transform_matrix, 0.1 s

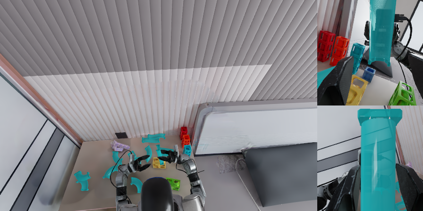R 283 -22 225, 18 93 33, 95 -8 -31, 39. L 268 47 184, 19 -95 26, -93 -9 35, 61. Camera -47 -11 1051, 66 -4 -75, -10 -99 -3
right matrix: 0.265 0.947 0.182 0.283 -0.369 -0.075 0.926 -0.022 0.891 -0.313 0.330 0.225; gripper: 0.039
left matrix: 0.303 -0.934 0.190 0.268 0.311 -0.092 -0.946 0.047 0.901 0.346 0.262 0.184; gripper: 0.061

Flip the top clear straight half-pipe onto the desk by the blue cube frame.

right matrix: 0.265 0.948 0.175 0.279 -0.415 -0.052 0.908 -0.020 0.871 -0.313 0.380 0.228; gripper: 0.000
left matrix: 0.298 -0.943 0.150 0.267 0.321 -0.049 -0.946 0.037 0.899 0.330 0.288 0.191; gripper: 0.060
